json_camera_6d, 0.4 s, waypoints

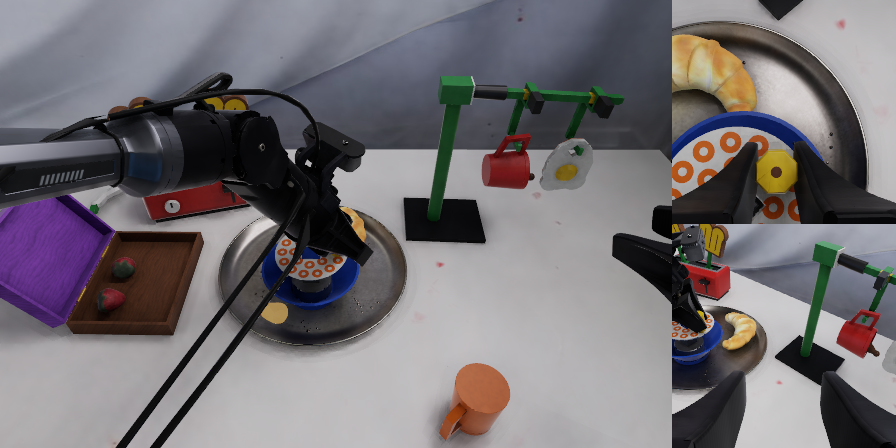R 246 9 351, -48 -32 82, 84 -44 32, 41. L 0 18 559, 39 38 84, 69 49 -54, 19. Camera 497, -1 -73 -68
{"right": {"position": [0.246, 0.009, 0.351], "rotation": [-0.263, -0.839, -0.476, 0.839, -0.443, 0.317], "gripper": 0.041}, "left": {"position": [0.000, 0.018, 0.559], "rotation": [0.612, -0.788, 0.070, 0.689, 0.488, -0.536], "gripper": 0.019}}

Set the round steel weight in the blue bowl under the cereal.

{"right": {"position": [0.246, 0.009, 0.352], "rotation": [-0.252, -0.846, -0.469, 0.840, -0.433, 0.328], "gripper": 0.042}, "left": {"position": [0.000, 0.031, 0.565], "rotation": [0.614, -0.786, 0.075, 0.687, 0.485, -0.541], "gripper": 0.000}}
